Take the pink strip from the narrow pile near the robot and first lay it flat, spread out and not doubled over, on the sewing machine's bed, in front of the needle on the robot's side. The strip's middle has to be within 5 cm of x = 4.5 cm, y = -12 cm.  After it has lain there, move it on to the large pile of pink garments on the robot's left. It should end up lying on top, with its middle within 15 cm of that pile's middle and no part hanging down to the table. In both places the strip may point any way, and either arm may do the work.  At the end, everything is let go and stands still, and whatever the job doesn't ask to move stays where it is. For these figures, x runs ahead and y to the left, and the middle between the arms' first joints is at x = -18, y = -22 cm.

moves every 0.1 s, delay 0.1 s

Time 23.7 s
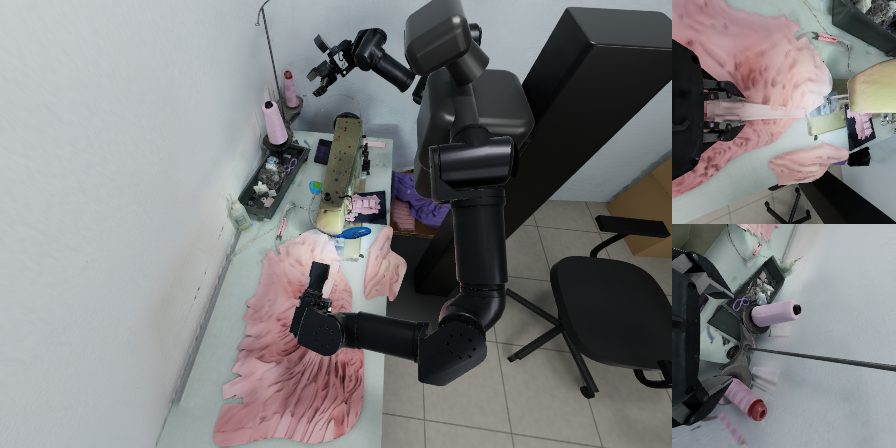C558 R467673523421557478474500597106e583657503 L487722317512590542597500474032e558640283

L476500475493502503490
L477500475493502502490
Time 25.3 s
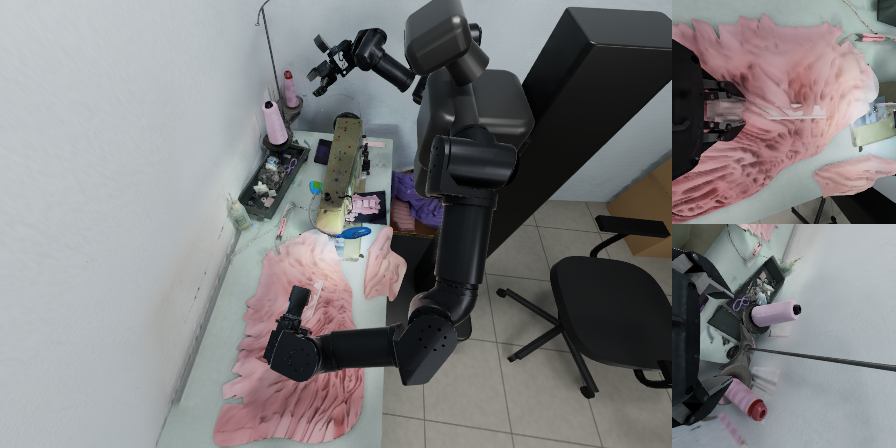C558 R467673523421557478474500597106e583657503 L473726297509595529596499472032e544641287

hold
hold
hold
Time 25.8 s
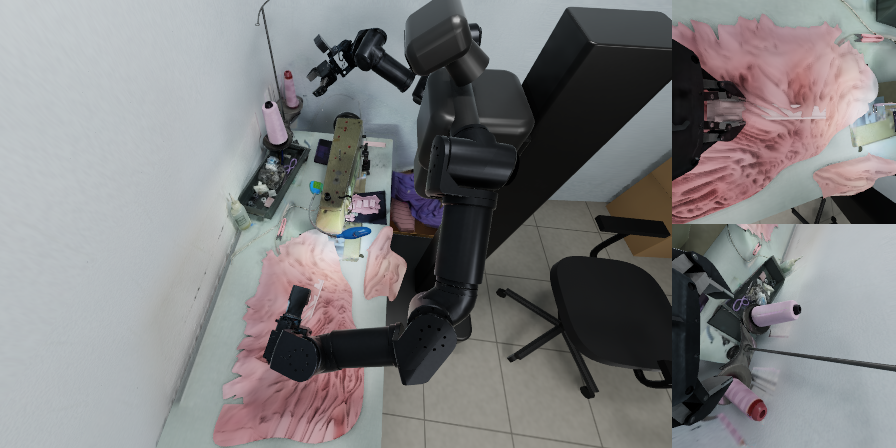C558 R467673523421557478474500597106e583657503 L473726297509595530596500471034e544641287

L500500500500500500523
L500499500500500501507
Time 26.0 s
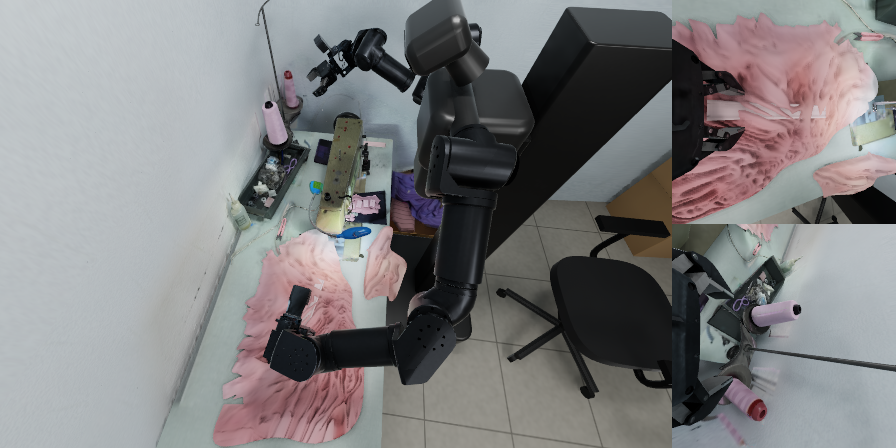C558 R467673523421557478474500597106e583657503 L473726297509595530596500471052e544641287

hold
hold
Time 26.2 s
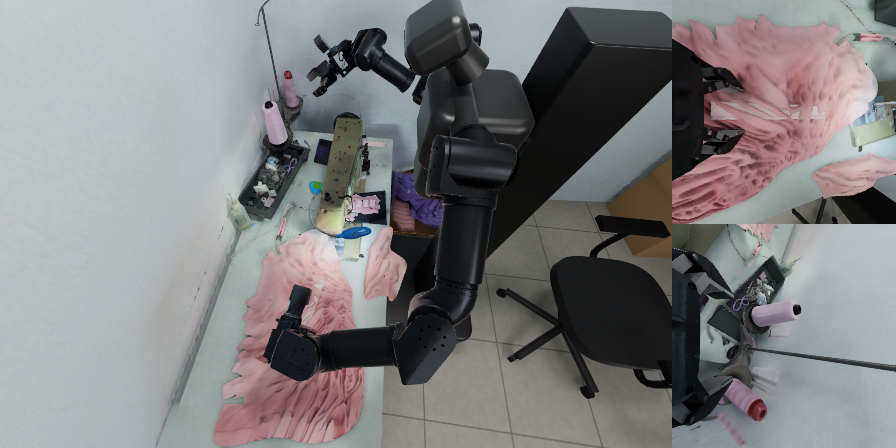C558 R467673523421557478474500597106e583657503 L473726298509595530596500471059e544641287

hold
hold
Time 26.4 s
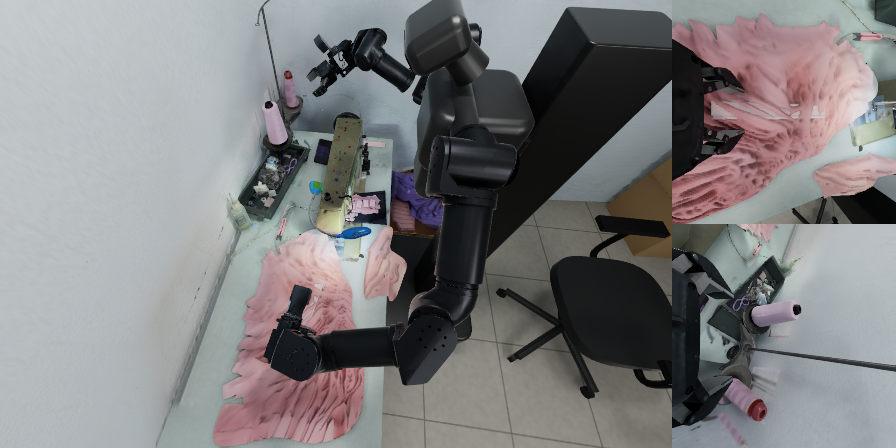C558 R467673523421557478474500597106e583657503 L473726297509595530596500471059e545641286

L501489499
L502479498
L504468496
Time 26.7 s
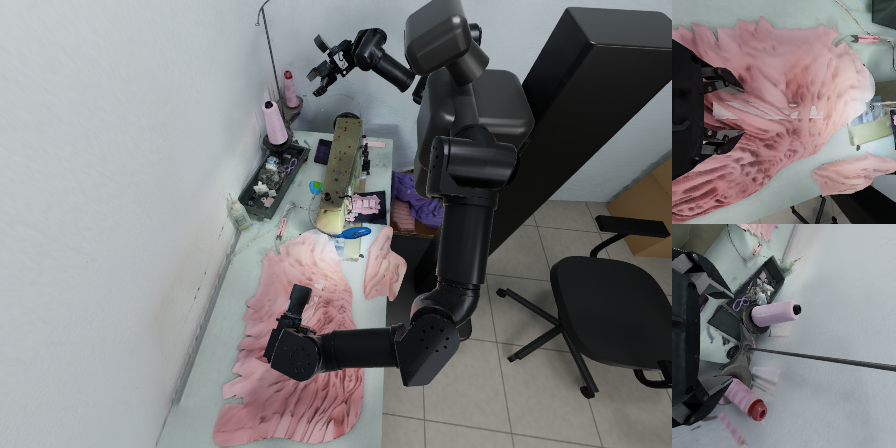C558 R467673523421557478474500597106e583657503 L473723297509595530596501471059e546640285

L507463496
L506469496
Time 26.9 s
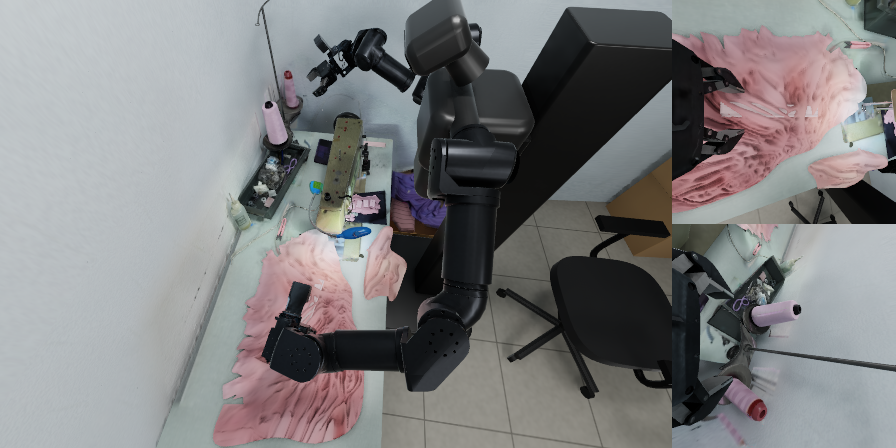C558 R467673523421557478474500597106e583657503 L474716297508595530596501471059e548636282

L506477497
L504489500
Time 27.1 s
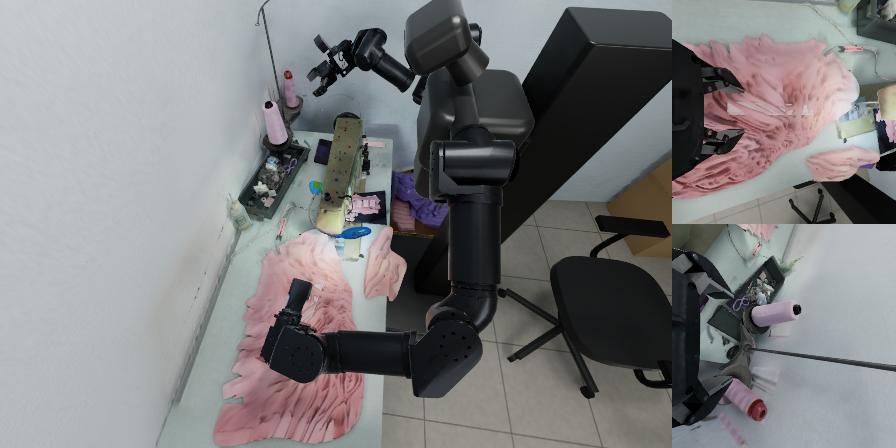C558 R467673523421557478474500597106e583657503 L475710296508595530596501471059e550632280

L502497499
L502501500
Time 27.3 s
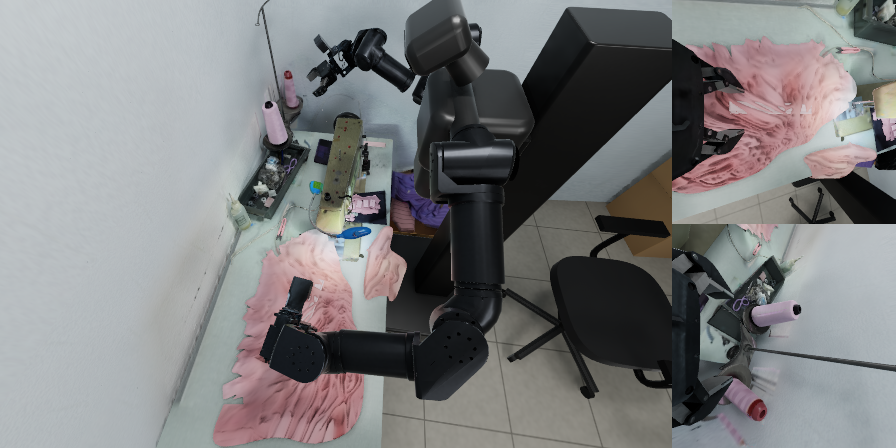C558 R467673523421557478474500597106e583657503 L475708296508595530596501471059e551631279

hold
hold
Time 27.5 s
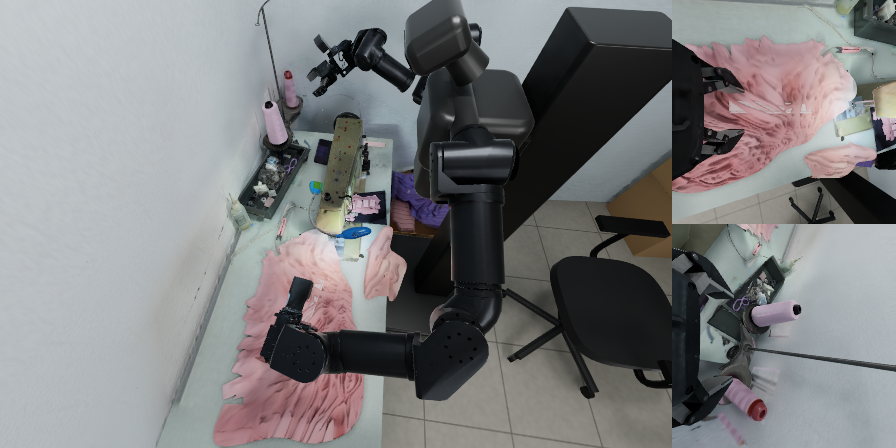C558 R467673523421557478474500597106e583657503 L475708296508595530596501471059e551631279

hold
hold
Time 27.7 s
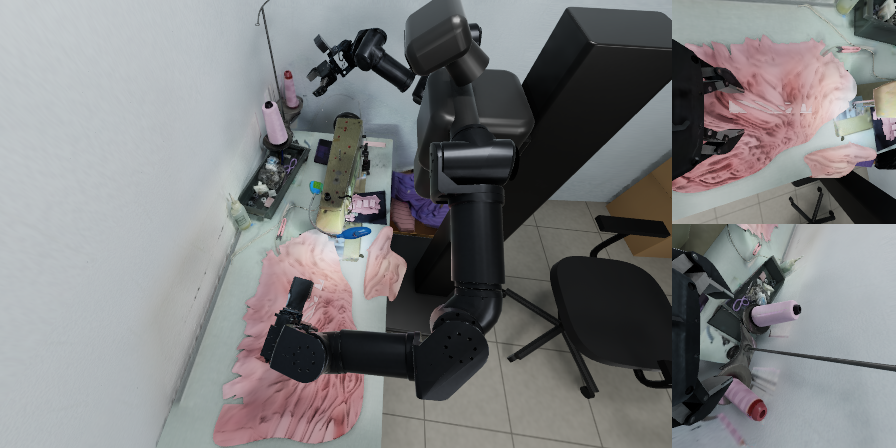C558 R467673523421557478474500597106e583657503 L475708296508595530596501471059e551631279

hold
hold
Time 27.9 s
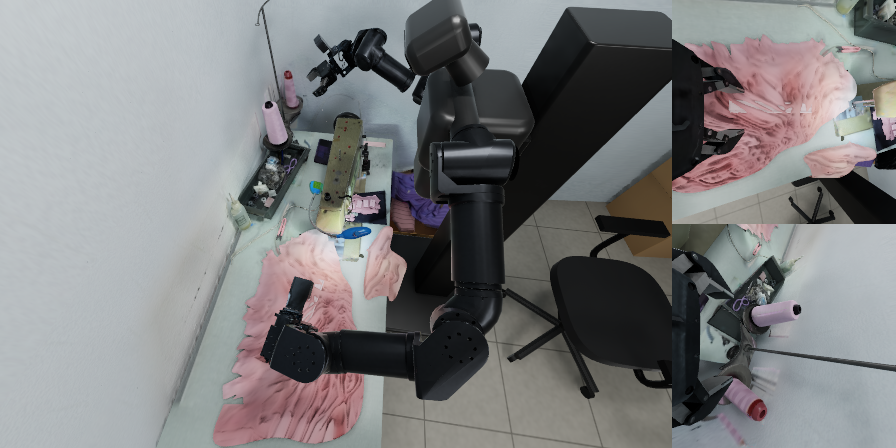C558 R467673523421557478474500597106e583657503 L475708296508595530596500471059e551631279

hold
hold
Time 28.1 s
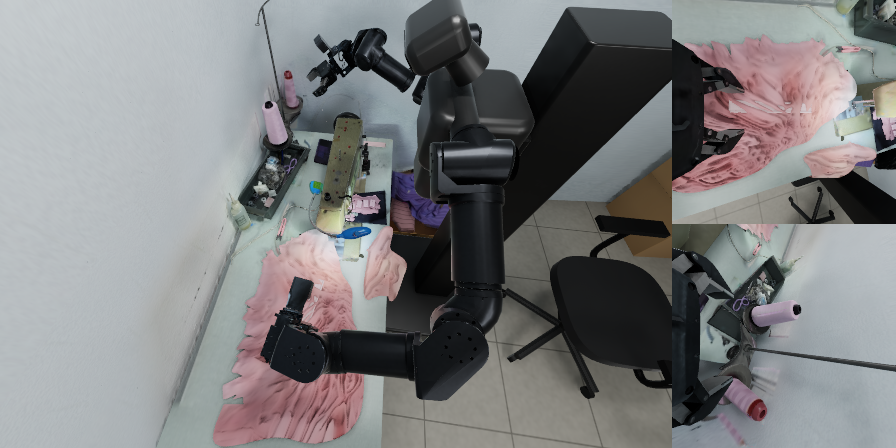C558 R467673523421557478474500597106e583657503 L475708296509595530596500471059e551631279

hold
hold
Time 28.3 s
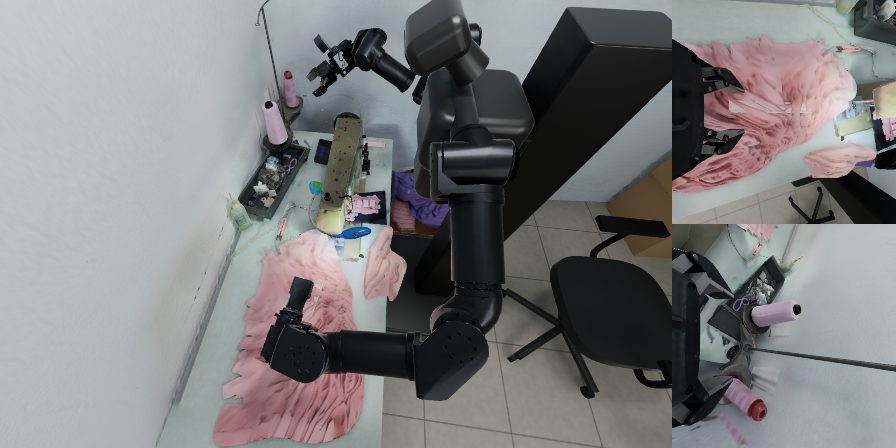C558 R467673523421557478474500597106e583657503 L475708296509595530596500471059e551631279

hold
hold
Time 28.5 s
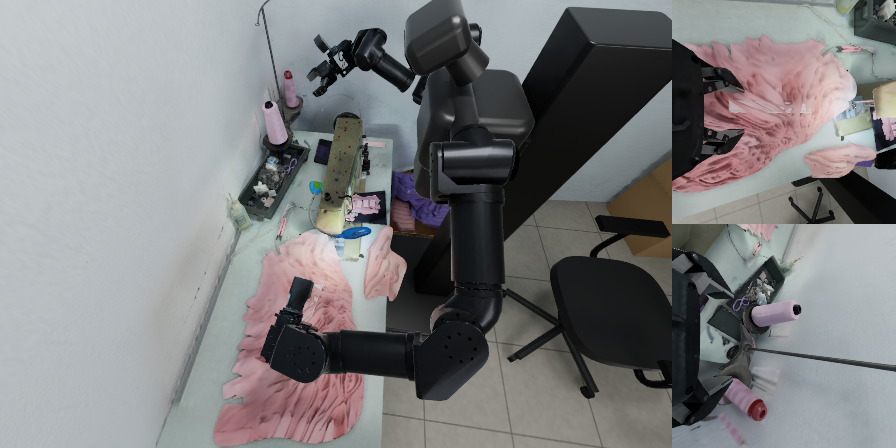C558 R467673523421557478474500597106e583657503 L475708296509595530596500471059e551631279

hold
hold
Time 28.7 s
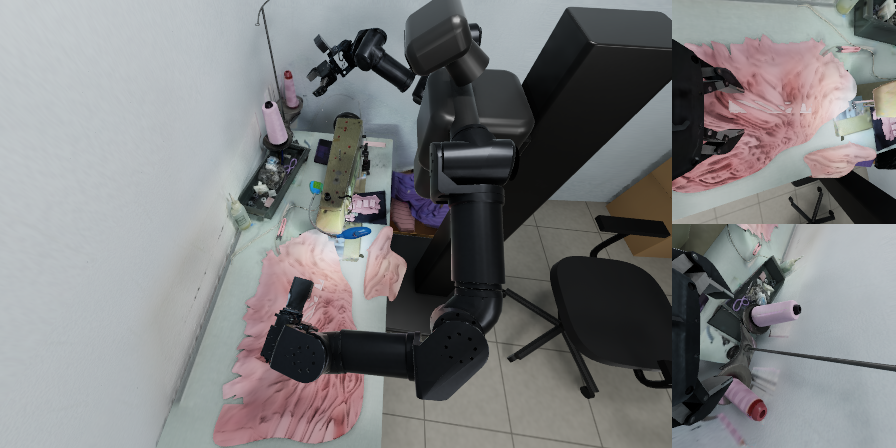C558 R467673523421557478474500597106e583657503 L475708296509595530596500471059e551631279

done
